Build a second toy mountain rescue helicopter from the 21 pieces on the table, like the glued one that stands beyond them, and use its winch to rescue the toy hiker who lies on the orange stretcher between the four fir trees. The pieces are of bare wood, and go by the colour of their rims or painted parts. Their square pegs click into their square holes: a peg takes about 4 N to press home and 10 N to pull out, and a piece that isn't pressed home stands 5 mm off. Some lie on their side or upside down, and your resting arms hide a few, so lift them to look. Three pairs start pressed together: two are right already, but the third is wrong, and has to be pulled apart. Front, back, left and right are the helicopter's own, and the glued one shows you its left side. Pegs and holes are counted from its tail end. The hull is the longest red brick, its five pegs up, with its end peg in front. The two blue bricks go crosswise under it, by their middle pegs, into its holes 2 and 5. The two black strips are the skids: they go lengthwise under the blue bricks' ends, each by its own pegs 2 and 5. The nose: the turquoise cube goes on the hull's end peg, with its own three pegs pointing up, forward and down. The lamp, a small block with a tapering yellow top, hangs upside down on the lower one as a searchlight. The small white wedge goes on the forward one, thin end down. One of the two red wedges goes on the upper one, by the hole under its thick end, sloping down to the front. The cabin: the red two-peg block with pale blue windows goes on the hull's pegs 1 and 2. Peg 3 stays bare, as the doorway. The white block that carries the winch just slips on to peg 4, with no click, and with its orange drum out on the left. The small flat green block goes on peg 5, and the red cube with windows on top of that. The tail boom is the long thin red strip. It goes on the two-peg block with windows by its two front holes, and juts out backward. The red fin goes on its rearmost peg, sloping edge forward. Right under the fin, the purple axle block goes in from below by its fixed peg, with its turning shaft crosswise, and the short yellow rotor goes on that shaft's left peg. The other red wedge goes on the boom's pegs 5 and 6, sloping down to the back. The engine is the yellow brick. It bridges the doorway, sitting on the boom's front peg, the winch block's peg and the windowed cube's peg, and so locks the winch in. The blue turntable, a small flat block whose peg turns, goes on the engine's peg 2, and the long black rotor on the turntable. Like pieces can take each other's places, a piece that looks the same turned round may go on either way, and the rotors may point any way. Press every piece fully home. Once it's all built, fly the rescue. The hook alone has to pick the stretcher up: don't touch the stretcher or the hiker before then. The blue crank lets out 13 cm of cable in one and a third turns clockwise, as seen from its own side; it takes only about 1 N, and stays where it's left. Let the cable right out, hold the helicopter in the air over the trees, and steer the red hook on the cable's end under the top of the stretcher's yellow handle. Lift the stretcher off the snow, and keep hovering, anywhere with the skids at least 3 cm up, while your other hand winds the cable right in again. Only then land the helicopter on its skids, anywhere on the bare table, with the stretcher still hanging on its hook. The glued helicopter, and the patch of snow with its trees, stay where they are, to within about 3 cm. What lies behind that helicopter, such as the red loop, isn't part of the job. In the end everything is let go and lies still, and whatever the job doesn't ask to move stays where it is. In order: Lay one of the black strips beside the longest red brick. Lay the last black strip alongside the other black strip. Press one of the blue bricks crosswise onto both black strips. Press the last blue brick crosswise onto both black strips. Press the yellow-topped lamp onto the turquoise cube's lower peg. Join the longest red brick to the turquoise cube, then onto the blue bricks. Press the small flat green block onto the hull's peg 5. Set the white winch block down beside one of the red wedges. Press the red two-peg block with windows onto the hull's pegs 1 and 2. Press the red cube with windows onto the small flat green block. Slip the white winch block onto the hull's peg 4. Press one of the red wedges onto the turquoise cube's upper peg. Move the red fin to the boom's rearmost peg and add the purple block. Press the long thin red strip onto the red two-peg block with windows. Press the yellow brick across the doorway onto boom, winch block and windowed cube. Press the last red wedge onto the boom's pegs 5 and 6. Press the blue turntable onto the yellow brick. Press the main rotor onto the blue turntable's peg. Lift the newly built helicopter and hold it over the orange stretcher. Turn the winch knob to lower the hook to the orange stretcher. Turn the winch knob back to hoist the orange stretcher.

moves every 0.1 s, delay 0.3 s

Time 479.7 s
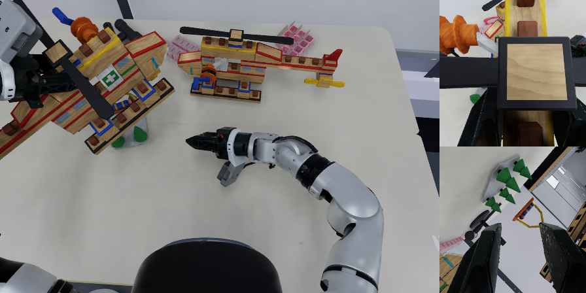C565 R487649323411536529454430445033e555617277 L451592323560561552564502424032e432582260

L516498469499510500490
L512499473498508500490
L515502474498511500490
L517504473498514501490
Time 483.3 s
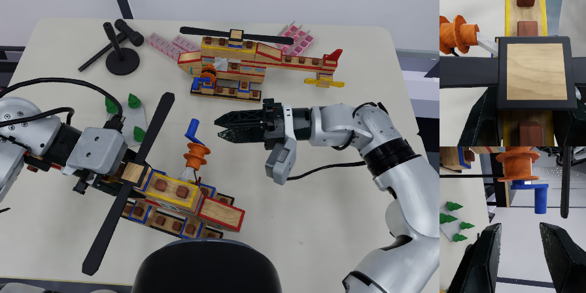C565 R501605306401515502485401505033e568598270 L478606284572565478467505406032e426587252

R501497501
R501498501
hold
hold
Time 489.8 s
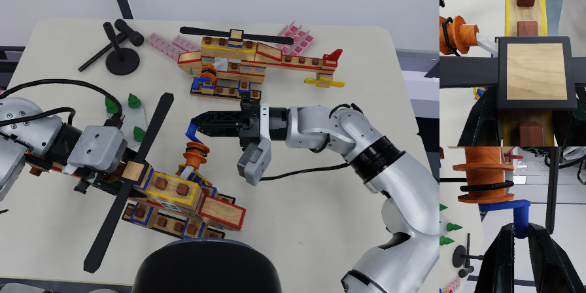C565 R493601306401512507488401503011e567598271 L478607284574563476469501405032e426586252

R514509495e508509493
R509508497
R506508497
R504509498
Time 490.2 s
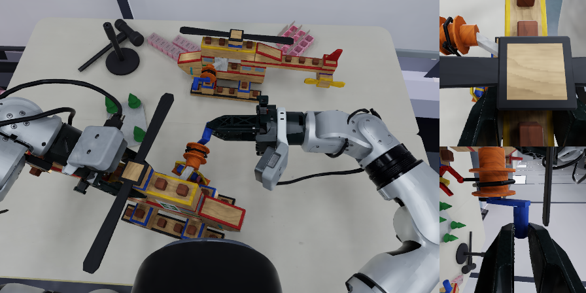C565 R498602304401511507489401504011e570598268 L478607284574563476468501405032e426586252

R505511498
R504512498
R503511499
R502511499
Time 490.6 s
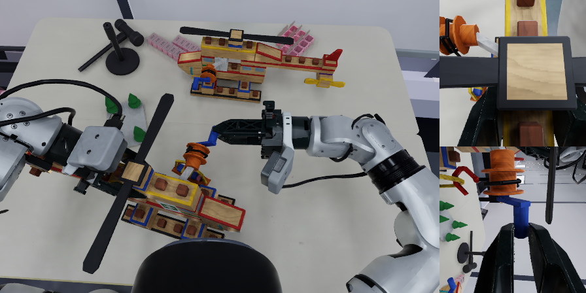C565 R500603304401510507490401503011e571600267 L478607284574563476468501405032e426586252

R501512499
R501511499499500497490
R501508499499500497490
R500506499
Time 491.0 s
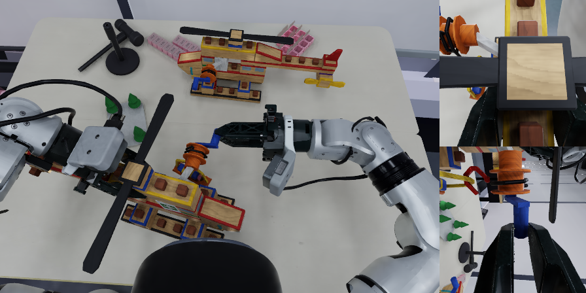C565 R501605303401510507490401503011e572601266 L478607284574563476468501405032e426586252

R500506499
R500505500
R500505499
R500504499
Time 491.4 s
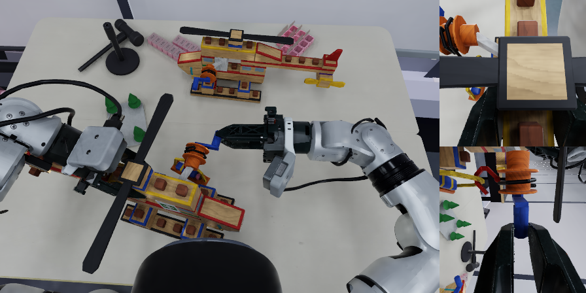C565 R501606303401511508489401503011e572601266 L478607284574563476469501405032e426586252

R500503499
R500503500
R500503500
R500500500
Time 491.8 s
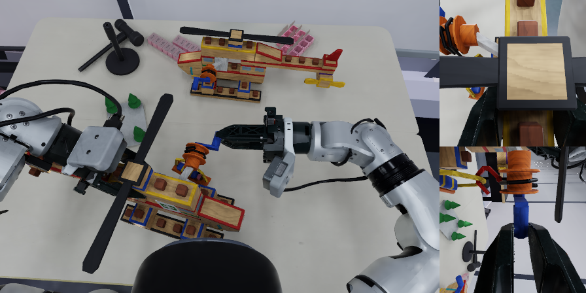C565 R501607303401511508489401504011e572601266 L477607284574563476469501405032e426586252

R500497500
R500496500500500499523
R500497499501500500523
R500496500501500501518
R501494502 L498501497
R501495503 L498501498
R501495502
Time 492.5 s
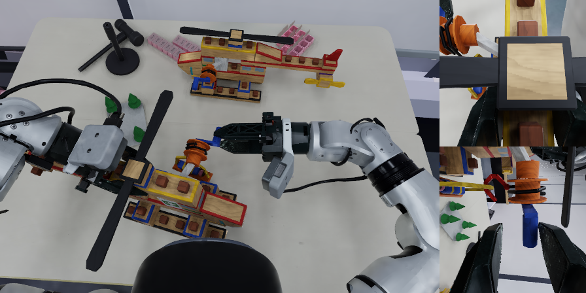C565 R501608303401514506486401504032e572601266 L478607284575563478470503405032e426586252

R501495502
R507496502
R513497501
R521496500
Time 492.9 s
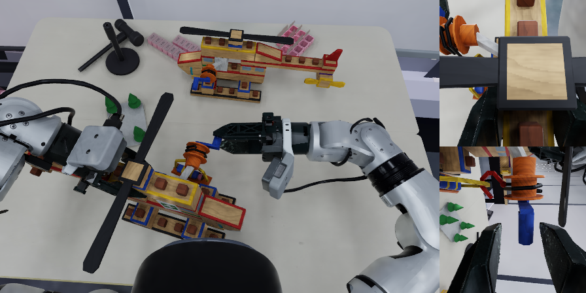C565 R501607303401513506487401504033e572601266 L478607284574563476468501405032e426586252

R525496499
R524493491 L507506504500500502490
R522491484 L514512509501500503490
R512489476 L522521514501499505490
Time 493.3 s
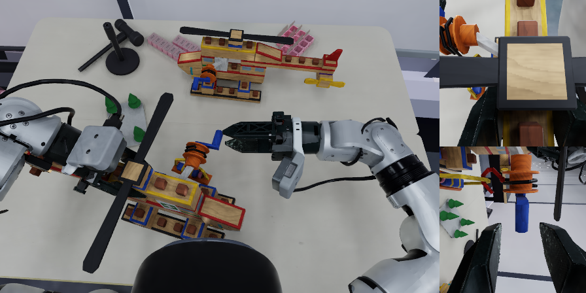C565 R505606303401513507487401503033e573600264 L478607284574563476469501405032e426586252

R503489471498498501500 L524527515500499506490
R499493480 L516520510500499504490
R498494483 L513523509500499503490
R498495484 L513526509501499503490
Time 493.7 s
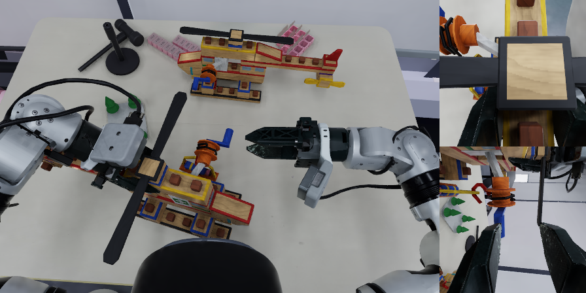C565 R513603297401513508487401502033e577597258 L483611287571566477469501405032e428585256

R499496486 L512523507
R498497493 L510520505
R499498498 L509519506502501501490
L510521505
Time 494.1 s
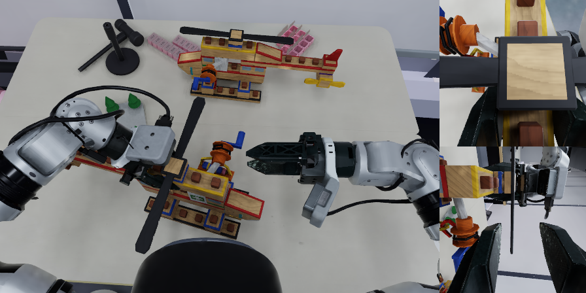C565 R512600291401514507487401503033e578595253 L489620290568570477470499405032e431586262

L507516504502501502490
L506512505
L505510504
L504509503
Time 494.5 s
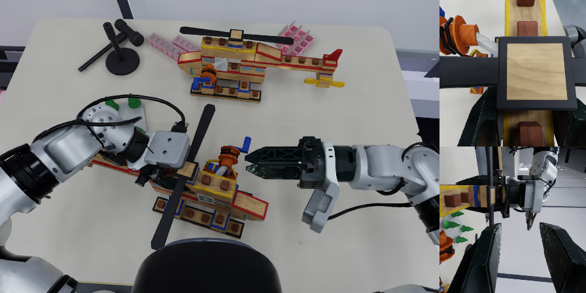C565 R512600289401513506487401503033e579594252 L492627292566571477469498405032e433587266

L504507502
L504506502501501500490
L504506502
L504506502
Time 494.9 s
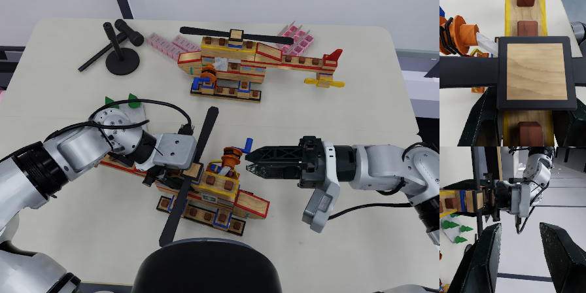C565 R512599289401512506488401503033e579594252 L493631293566572478470498405032e434588268

L503503501
L502500500
hold
hold
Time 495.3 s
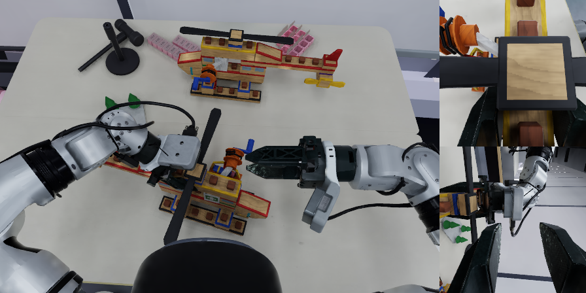C565 R512600289401513506488401504033e579594252 L494633294565573478470498405032e435589269

hold
hold
hold
hold
hold
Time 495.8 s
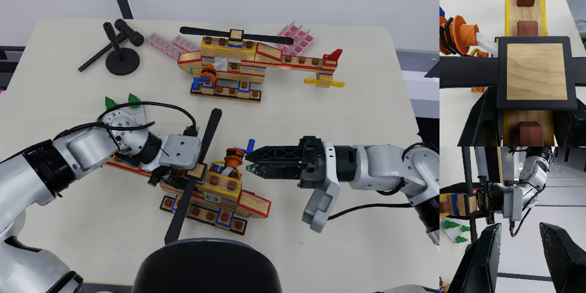C565 R512600289401513506488401504033e579594252 L494633294565573478470498405032e435589269

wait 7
L501504500501500501490
L501509500
L501513500
L500514499
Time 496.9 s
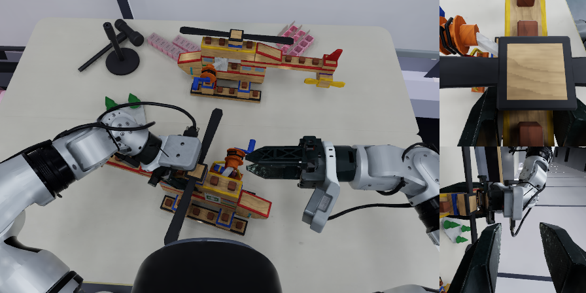C565 R512600289401513506488401504033e579594252 L495633294565572478469499405032e435589269

L500510499
L500507499
L500507499499500501490
L499508499
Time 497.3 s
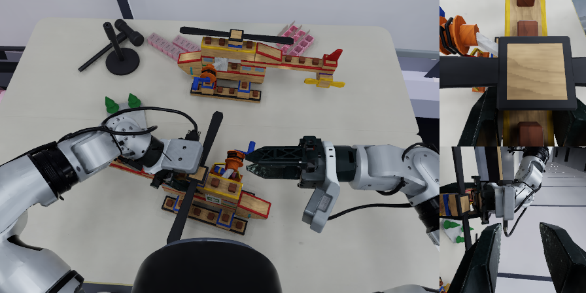C565 R512600289401513506488401504033e579594252 L495637294565573479469500405032e435590270

L498509499
L498508499499499502490
L499507500
L499506499
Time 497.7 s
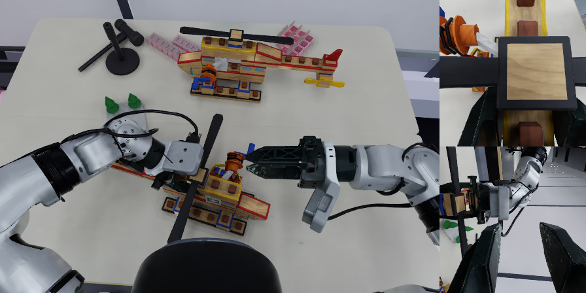C565 R512600289401513506488401504033e579594252 L495639294565573479469499405032e435591270

L499504499
L499503499
L499503499
L499503499
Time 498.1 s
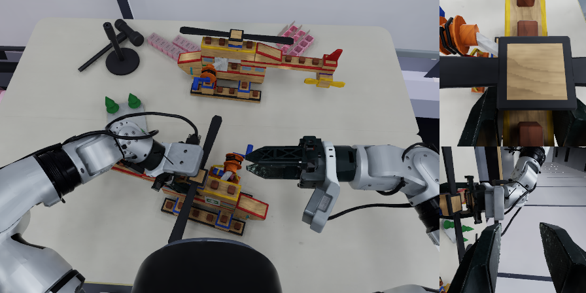C565 R512600289401513506488401504033e579594252 L494640294564574479470499405032e435592270

L499503499
L499503499
L499502499
L499502499
L499502499
L499502499
L499502499
L500502499
L500502499
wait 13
L499501500500500500519
L499501500500500500519
L500500500500500500517
hold
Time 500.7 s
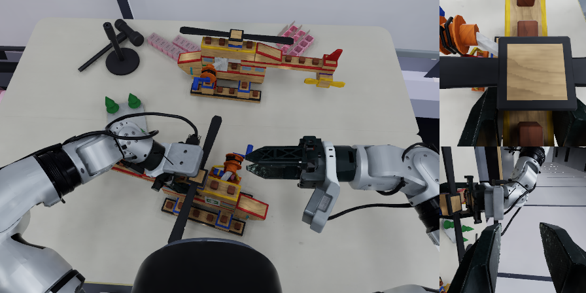C565 R512600289401513506488401504033e579594252 L494641294564574479470499405032e435592270

hold
hold
hold
L495493502
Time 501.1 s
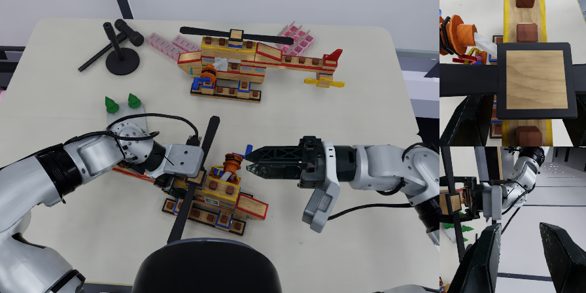C565 R512600289401513506488401504033e579594252 L494641294564574479470498405049e435592270

L489487504
L485482505
L485481505
L486481505
L486481505
L486476505
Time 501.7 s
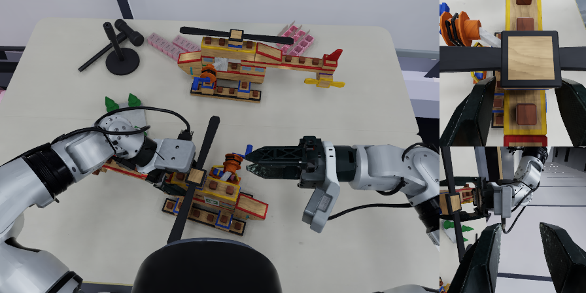C565 R512600289401513506488401504033e579594252 L491637295564574479471499404049e434590268

L487470505
L488466505
L489465504
L488466504
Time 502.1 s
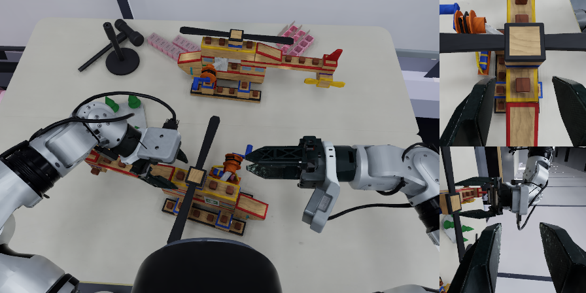C565 R512600289401513506488401504033e579594252 L485630297563575479470499405049e433588266

L488466504
L493477503
L497488501
L500496499
